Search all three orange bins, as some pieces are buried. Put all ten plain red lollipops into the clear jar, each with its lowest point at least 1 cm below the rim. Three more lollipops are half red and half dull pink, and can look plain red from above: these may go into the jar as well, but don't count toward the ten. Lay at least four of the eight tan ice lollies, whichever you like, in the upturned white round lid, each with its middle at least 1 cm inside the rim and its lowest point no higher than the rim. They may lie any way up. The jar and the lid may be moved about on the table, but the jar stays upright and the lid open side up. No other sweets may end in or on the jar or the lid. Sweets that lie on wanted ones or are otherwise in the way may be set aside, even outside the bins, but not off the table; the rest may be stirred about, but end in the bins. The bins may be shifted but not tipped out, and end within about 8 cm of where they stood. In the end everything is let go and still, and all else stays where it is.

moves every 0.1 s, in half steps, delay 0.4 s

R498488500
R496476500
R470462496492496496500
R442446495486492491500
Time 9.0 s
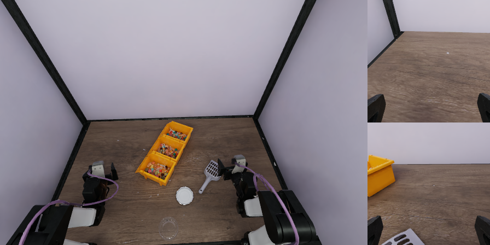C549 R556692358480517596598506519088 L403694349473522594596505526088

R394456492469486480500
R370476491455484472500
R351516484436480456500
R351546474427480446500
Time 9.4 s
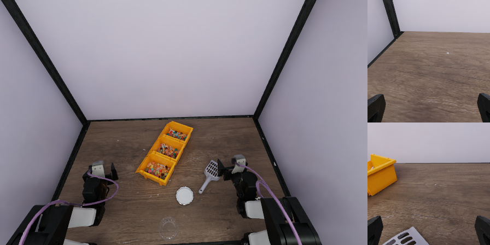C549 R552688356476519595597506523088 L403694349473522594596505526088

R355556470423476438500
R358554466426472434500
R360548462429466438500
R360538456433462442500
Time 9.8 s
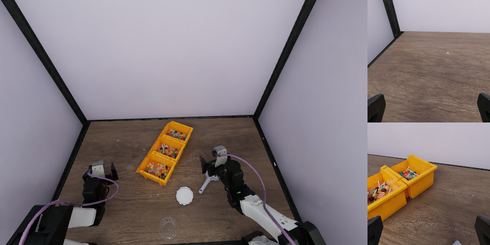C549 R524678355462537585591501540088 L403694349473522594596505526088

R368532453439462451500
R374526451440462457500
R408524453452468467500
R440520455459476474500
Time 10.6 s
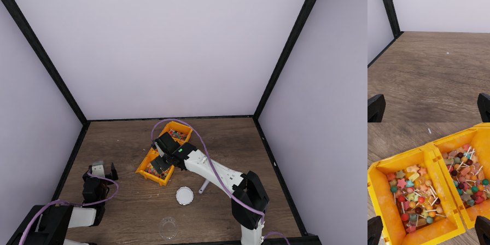C549 R475685350465587536569498572088 L403694349473522594596505526088

R498490494
R496490498
R496490498
R496488498
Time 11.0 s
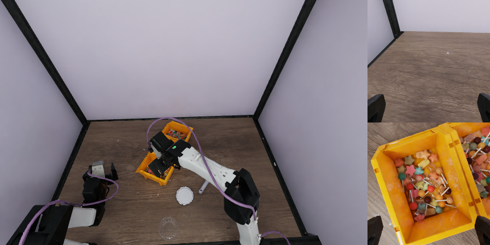C549 R476686346470591528568499574088 L403694349473522594596505526088

R496490498
R496488498
R496490498
R496490498
R496488498
R496490498
R496490498
R496488498
R496490498
R496490498
R496490498
R496490498
R496488498
R496488500
R496490500
R496492500
R496494500
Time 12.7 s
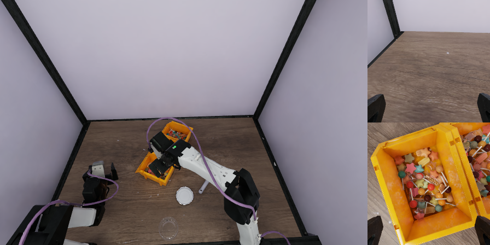C549 R476686346470591528567499574088 L403694349473522594596505526088

R496494500
R498494500502490496500
R500496500504482492500
R502498498507460482464
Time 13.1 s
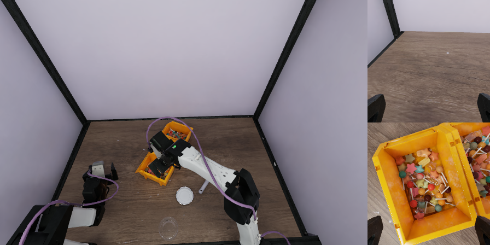C549 R476686346470591528567499575088 L403694349473522594596505526088

R506504496509444474464
R512508497512424467476
R518512493512412461500
R523512491512402459500
R525512491512398457500
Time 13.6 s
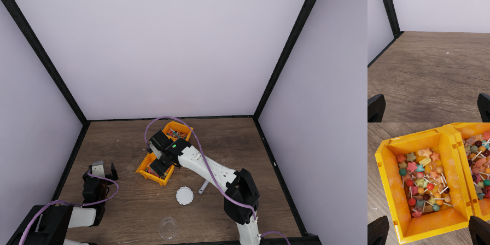C549 R476685346471592527556494582053 L403694349473522594596505526088

R529512492508394458500
R531514492506394458500
R532512492504392460500
R537514490502392462500
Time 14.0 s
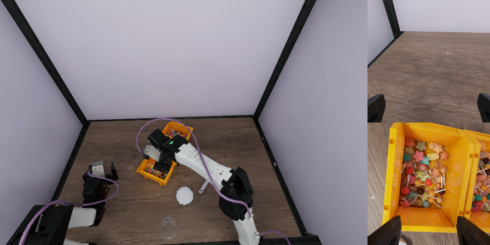C549 R477686346476595522515481597052 L403694349473522594596505526088

R537514490500390464500
R537514490498390466500
R537512490496396468500
R537514490494402470500
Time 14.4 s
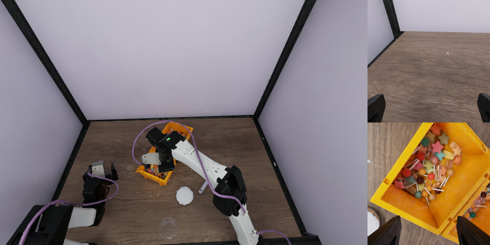C549 R478686345483597516464479591052 L403694349473522594596505526088

R535512490493420474500
R533512490493438478500
R529520492493460482500
R526526493491478485500
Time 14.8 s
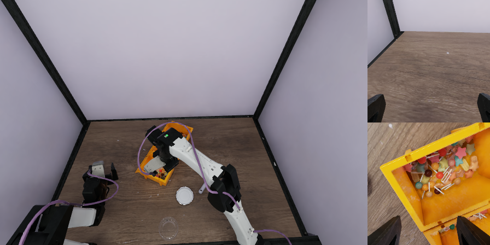C549 R480687345489599510423485562052 L403694349473522594596505526088

R522544497491490487500
R520560497489496487500
R522574497489498485500
R520582499489500485500
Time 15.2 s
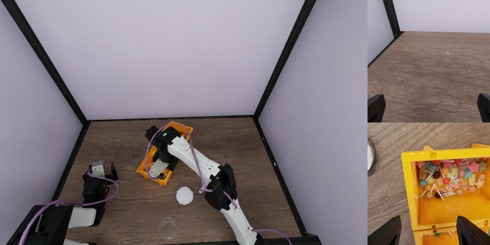C549 R481688345492599507409490540052 L403694349473522594596505526088

R516570503491502487500
R514556503493502490500
R514538503494502492500
R516526501494502494500
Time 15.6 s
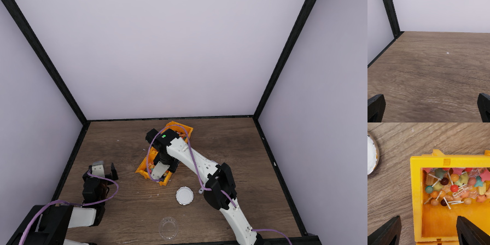C549 R483695343497600503408496538052 L403694349473522594596505526088

R518520499494502494500
R518520499494502494500
R520520499494502492500
R522520497494502492500
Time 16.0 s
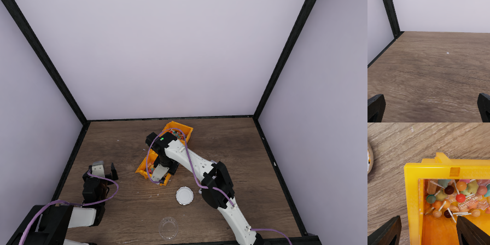C549 R482700344498600502408497538052 L403694349473522594596505526088

R522520497494502492500
R520520497494502492500
R520518497494502492500
R520518499494502492500
R520518499494502492500
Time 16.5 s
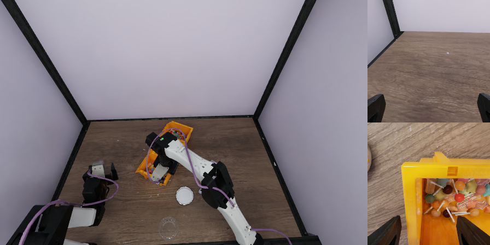C549 R482700344498600502408497538052 L403694349473522594596505526088

R520518497494502492500
R520516497494502494500
R520516497494502494500
R520516497494502494500
R520516499494502492500
R520514499496502492500
R518514499496502494500
R514514497496502494500
R514512495494502494500
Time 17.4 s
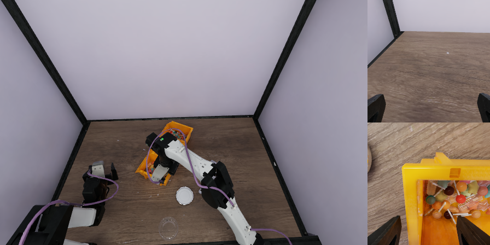C549 R482701344498600502408498538052 L403694349473522594596505526088

R514510497496502494500
R512508497496502496500
R512508499496502496493
R512508499496502496493
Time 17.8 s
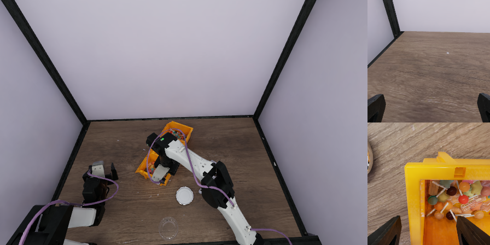C549 R483701344499600501408498539052 L403694349473522594596505526088

R512510499496502494486
R512510499496502494486
R512510499496502496486
R510508499498502496486
R510508501498502496486
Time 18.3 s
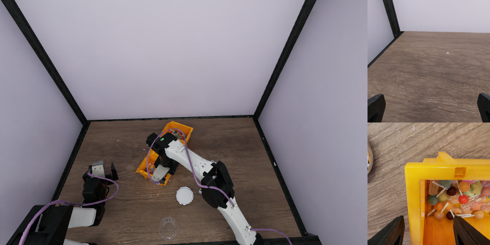C549 R483701344499600501408498539043 L403694349473522594596505526088

R512508499496502496486
R512508497496502496487
R512508497496502496489
R512508497496500496492
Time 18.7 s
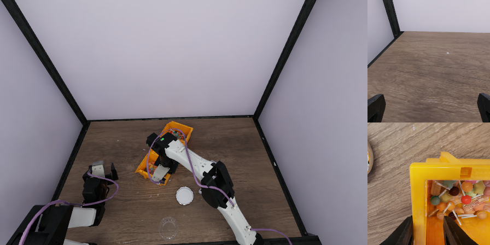C549 R483701344499600501408499539021 L403694349473522594596505526088

R512508497496500494493
R512508497496500494495
R512508497496500494495
R510506499
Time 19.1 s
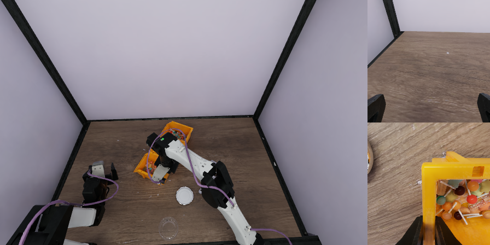C549 R483701344499600501408499539010 L403694349473522594596505526088

R510502499
R510500495498502496491
R510496493
R513494485498504496491
R513492479498506496491
R518492467498508496491
R520492459496510496491
R525492451496514496491
R521492447498516496491
R519494445498518496491
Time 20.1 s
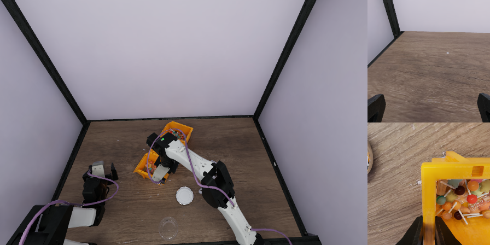C549 R483701344499600501408498540010 L403694349473522594596505526088

R517494445498518498491
R515496453498518498490
R514500459498518498490
R510502466498514498490
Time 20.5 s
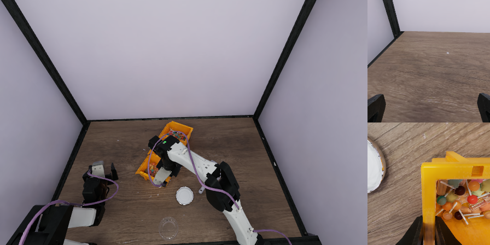C549 R486701339499600501410499544010 L403694349473522594596505526088

R510504472498512498490
R507504476498508496490
R505504478498506496490
R505504478498504496490
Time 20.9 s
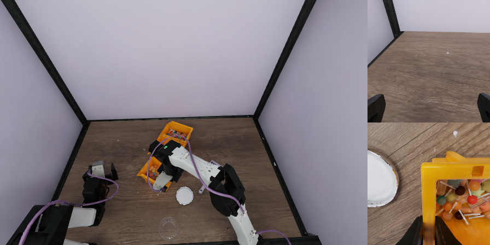C549 R488701334499600501414499550010 L403694349473522594596505526088

R505504478
R505504478496502496534
R505504478496502496534
R505504480496502496530
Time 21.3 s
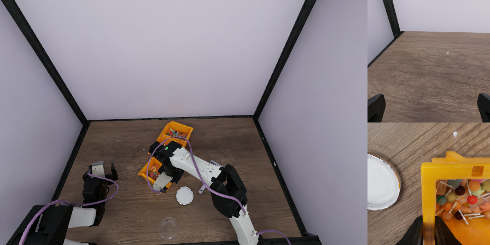C549 R488701334499600501415498552010 L403694349473522594596505526088

R505502484
R507500486
R507500486
R507500486
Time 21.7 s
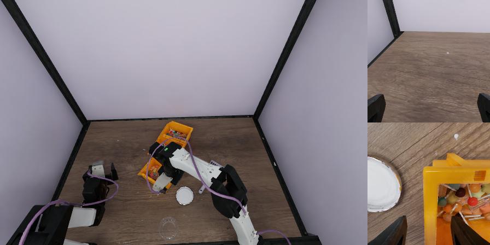C549 R488702333499600501415499552042 L403694349473522594596505526088

R507500486
R507500486
R507500488
R504496492
R504494496
R504492498
R502492498
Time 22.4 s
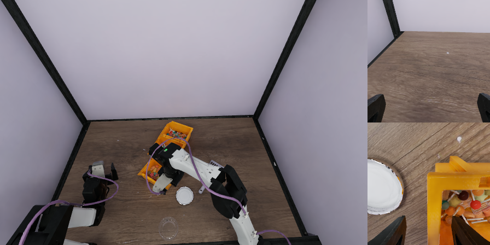C549 R488703332500600500415500553043 L403694349473522594596505526088

R502492498
R502484498
R500474500
R496448504502500502500
R488424507504500504500
R483404511506500508500
R485404509506500506500
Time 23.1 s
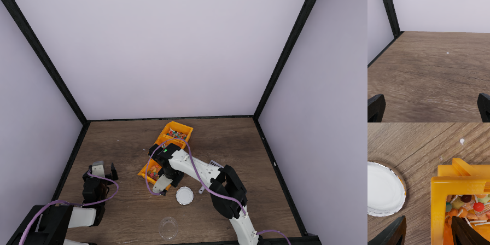C549 R489703331502600499415502553043 L403694349473522594596505526088

R494428502502506502500
R498448500500510500500
R498476498498528502493
R496494500500544506493
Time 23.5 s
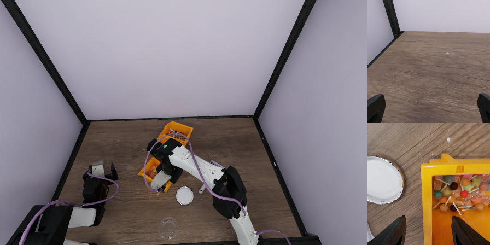C549 R486691333497600503415496553043 L403694349473522594596505526088

R490502503501566514486
R486500507503582520489
R479488511506592528492
R471470518512598537500
